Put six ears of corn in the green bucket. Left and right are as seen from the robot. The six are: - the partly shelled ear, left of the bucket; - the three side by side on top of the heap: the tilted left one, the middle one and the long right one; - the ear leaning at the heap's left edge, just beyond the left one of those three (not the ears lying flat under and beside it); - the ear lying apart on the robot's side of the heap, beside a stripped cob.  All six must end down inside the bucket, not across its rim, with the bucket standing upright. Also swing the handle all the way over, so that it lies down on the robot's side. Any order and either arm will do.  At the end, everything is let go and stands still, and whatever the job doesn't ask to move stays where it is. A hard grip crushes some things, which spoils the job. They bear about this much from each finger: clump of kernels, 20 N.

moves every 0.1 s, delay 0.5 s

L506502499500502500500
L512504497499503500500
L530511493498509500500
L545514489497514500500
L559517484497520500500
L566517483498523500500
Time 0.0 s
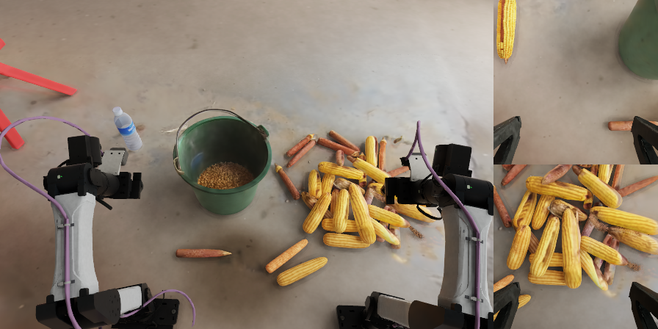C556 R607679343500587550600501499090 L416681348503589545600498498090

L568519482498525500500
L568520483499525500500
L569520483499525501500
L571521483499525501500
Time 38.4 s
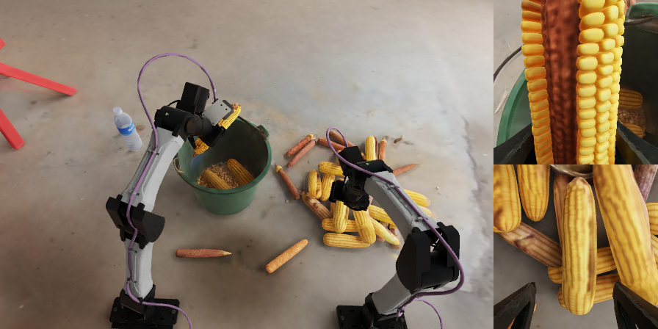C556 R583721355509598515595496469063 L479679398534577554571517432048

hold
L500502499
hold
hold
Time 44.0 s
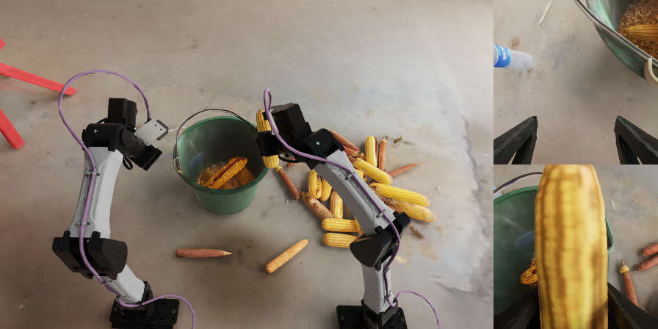C556 R513674385462566565592517536045 L427679377501587549577530444062

R492457505512499509490 L496487501505500501500
R493455504512499510490 L498492501503500501500
R493456504511500510490 L499497502
R493458503511500509490 L499499502
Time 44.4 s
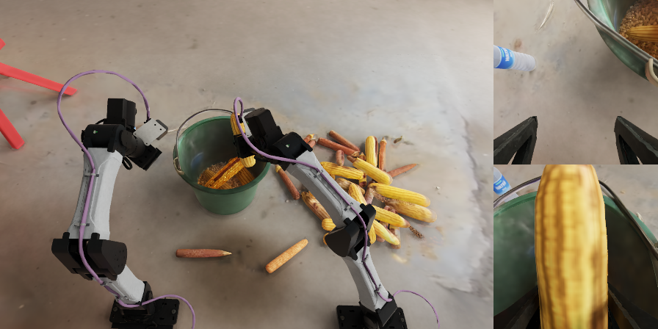C556 R497682391457564564588515544045 L427679377501587550577531444062

R494459503511500509490
R495465502509500508490
R497472501507500506490
R500477500505500504490
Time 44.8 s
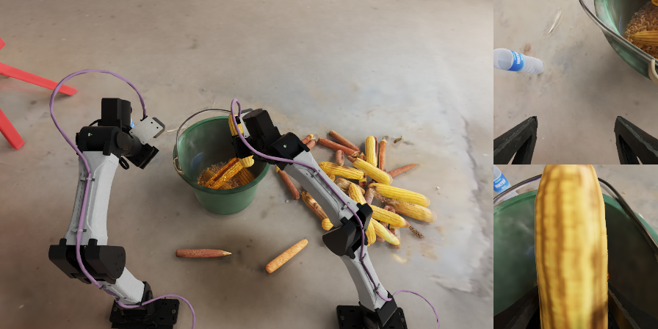C556 R496684392457564564588514546045 L425675377501584555576535446062

R502480499504500503490
R503484499503500503490
R503490498
R503495498
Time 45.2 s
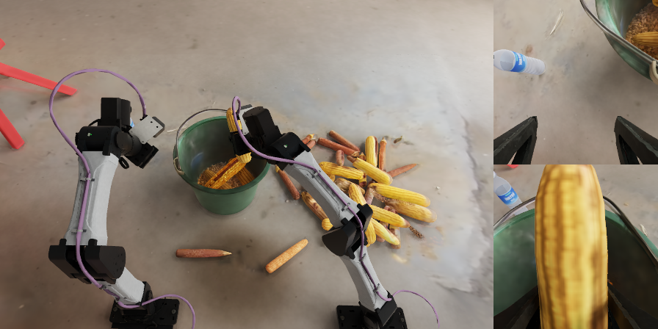C556 R494679393454558567587515547045 L425674377500583556576536446062

R502502500
R501509501
R500512501498500498490
R500509500
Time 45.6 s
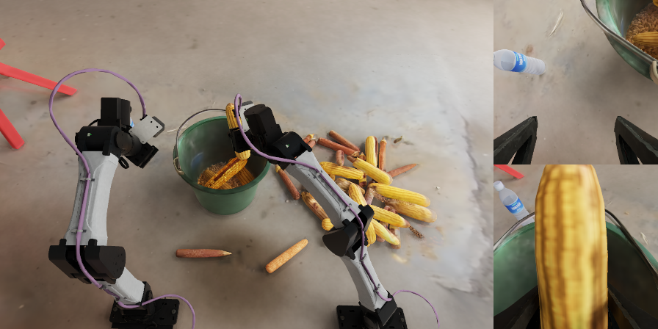C556 R493674393452554569586516548045 L425674377500583556576536446062

R500502500
hold
R500498500
R500498500
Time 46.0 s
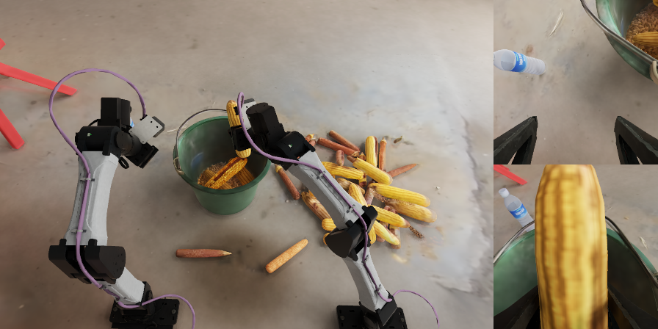C556 R494672393451553570586517548045 L425674377500583556576536446062

R500498500
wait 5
R496503502500499499490
R492508504501499498490
R485528507500497495490
R477557511498496490490
R471588513494495485490
R468611514491494481490
R473614512490494480490
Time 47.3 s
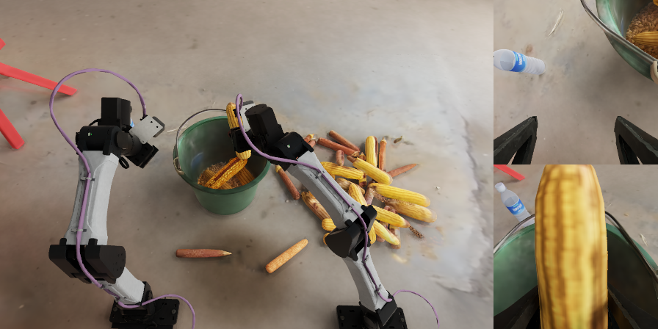C556 R494674393452554569586516548045 L425674378500583555576536446062

R481602509491495482490
R490576506493497487490
R495556504495498490490
R497542502496499493490
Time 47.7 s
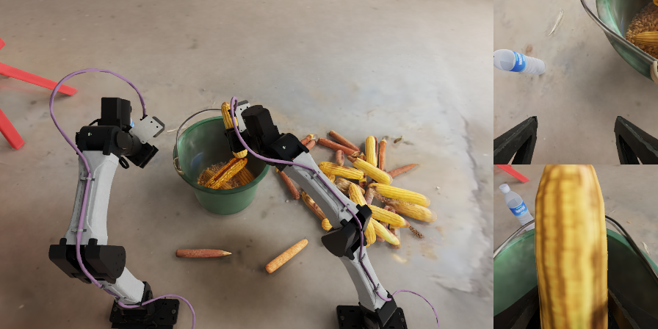C556 R489678394451553569585511552045 L425674378500583555576536446062

R498540502496500493490
R498537501496500494490
R498536501496500494490
R498534501496500495516
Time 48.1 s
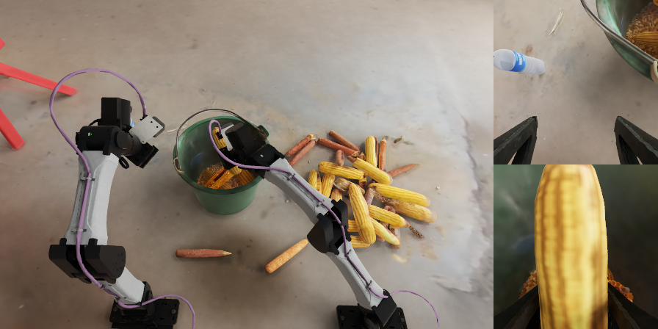C556 R484705397456566561583503556045 L425674378500583555576536446062

R498531500496500495516
R498531500496500496512
R500535498495500494500
R501540497493500493500
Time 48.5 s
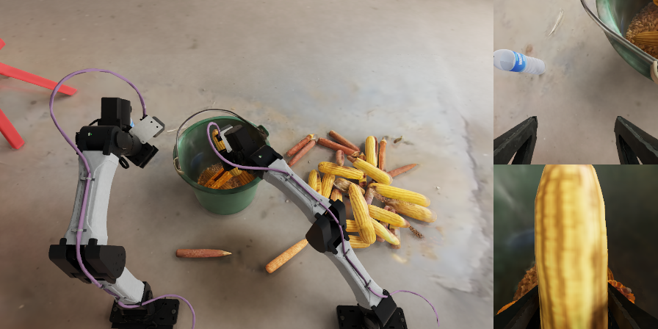C556 R484708397457567561583502556045 L425674378500583555576536446062

R502539496493500493500
R506524492494500493500 L504499505502497493500
R510501489496500495500 L508497510505494486500
R515469484499498497500 L513498520507489473500
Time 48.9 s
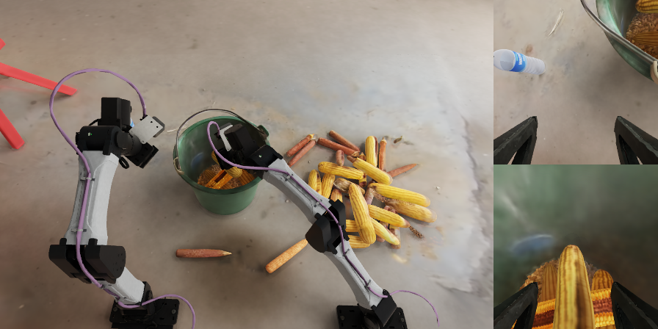C556 R483706398456565562582502557059 L425674378500583555576536446062

R521447479501497498500 L517500527508485462500
R532420474503497500500 L518505533506482452500
R538396473506497503500 L519508537504482446500
R552396472505498503500 L520508539501483442500
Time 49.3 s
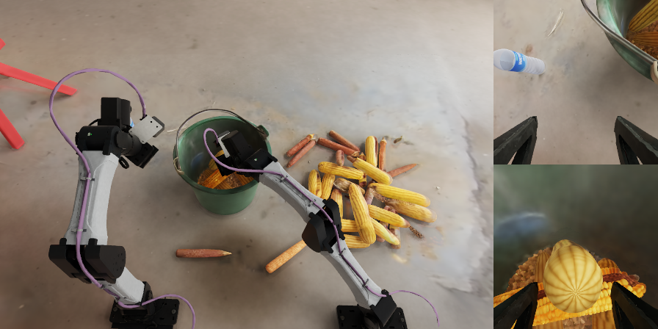C556 R483717397460571558582500557059 L425674378501583556577535447062

R563412471502499501500 L521507539499485440500
R580443474496503496500 L522504538497489438508
R588465477492505494500 L523502537495493437508
R591486477488506492500 L522501536492498437510
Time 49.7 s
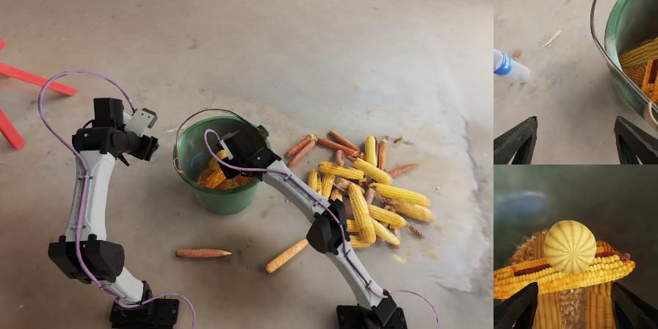C556 R487715392464576554581497558059 L427675383514578561591515460062

R590497475487507492500 L522501534490503438506
R587508474485508493508 L520504530487509442500
R583514475485508494508 L519507526486513446500
R580521476485509495507 L516507521488515456500
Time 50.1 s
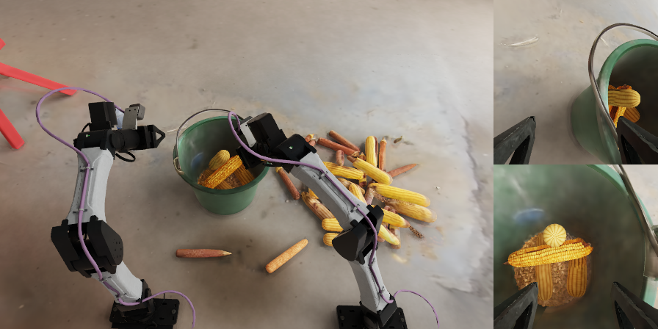C556 R502686385463572558581495558059 L429681394540565564591463481065

R577526477485510496500 L513505516490516465500
R574529477486511497505 L510499510495514476500
R571529478487511498500 L507494507499511485500
R570529479489512500500 L505488502502508491500
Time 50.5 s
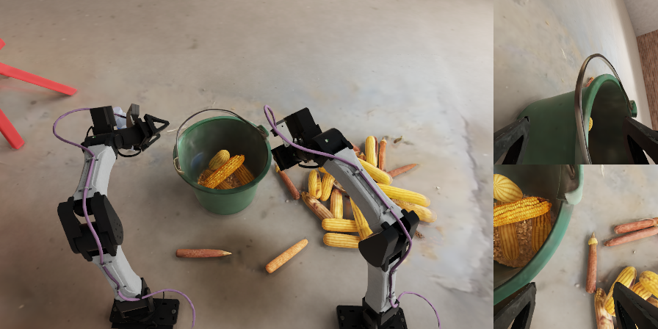C556 R534688380478584550587493549065 L433688408571538560550414496075

R569529481491513501500 L504486499503506495500
R567528481494514503500 L503489498503504497500
R565528482496515503500 L502493498502503498500
R555522483498513504500 L502494498502503498500
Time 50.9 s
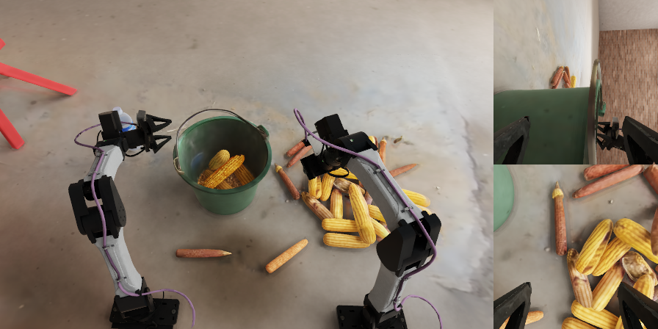C556 R560701375491593536593494537071 L436696414585520548519402507075

R546517485499512504500 L502495498502503498500
R530508488501508504500 L502496499502503499500
R518501489501505503500 L501498499
R507494492502502503500
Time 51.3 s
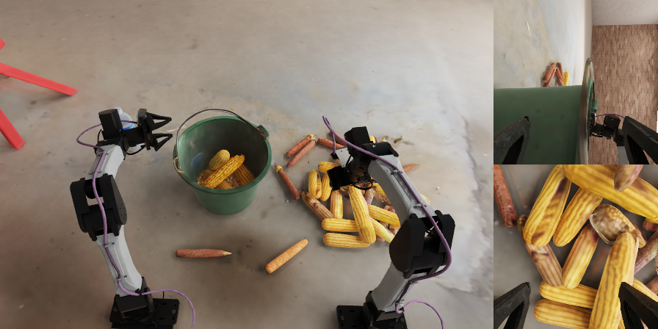C556 R585716369499597522598496521072 L436694415588515546514401506075

R500490494503501503500 L500502500
R499489494503500503500 L500503500
R498489493502500503500 L500503500
R499489493502500503500
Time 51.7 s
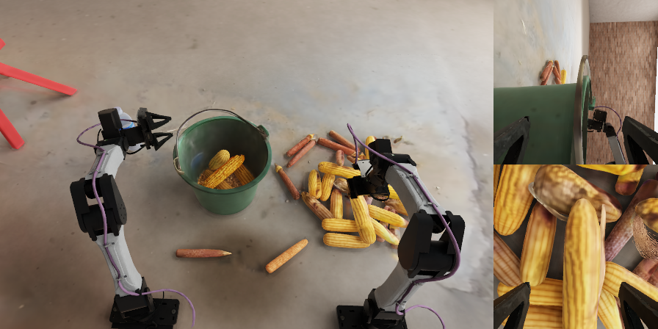C556 R601725365501599517600498507072 L437692415589513544513401504075

R499489492502501503500
R499490493
R499495494
R498500496
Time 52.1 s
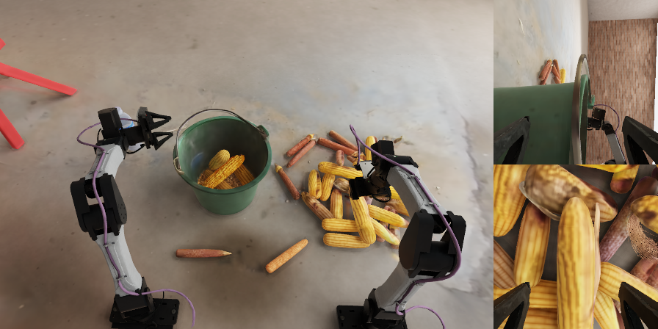C556 R602726365501598517600498506072 L437692415589513543513401503075

R499503497
R500503498
R500502499
hold
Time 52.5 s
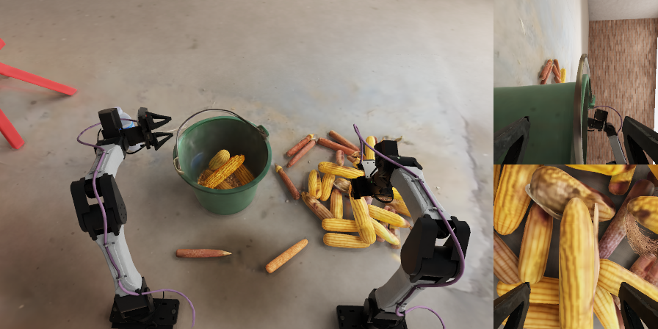C556 R602723364499598521600500506072 L437692414589513543513401503075

hold
hold
hold
R501508501
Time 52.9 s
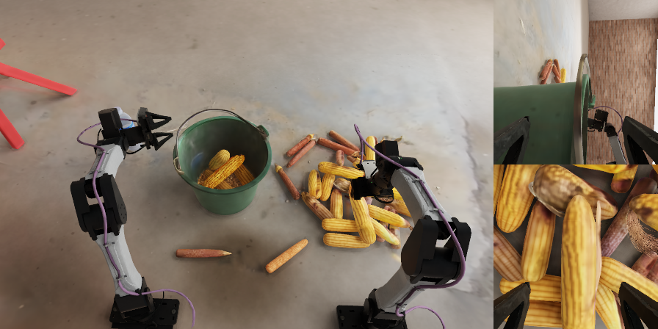C556 R601723363498598520600501506072 L437692414589513543513401503075

R501515501
R502529503
R502539508
R502543512 L505500499
R502543516 L510500497499502500500
R502533517503500499500 L518500496499504500500
R501526517504500499500 L526500494499506500500
R501518512 L528499494500506500500
